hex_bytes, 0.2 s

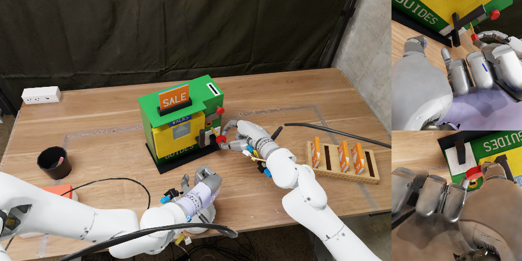R 88 745 573, -57 80 19, -32 0 -95, 29, tips -63 -141 230, -60 -181 231, -30 -142 132, -9 -145 129, 10 -152 121. L -7 775 465, -35 27 90, 93 -1 37, 31, tips -57 152 216, -56 195 217, -24 157 120, -4 160 116, 15 165 107. Camera 876, 0 77 64, 100 0 0

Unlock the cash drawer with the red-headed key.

7E57DB81A800800800FFF8008008008008008008008008008008008008008008007D67E57FA7FB81F80BAEB800800800800800800800800800800800800800800800
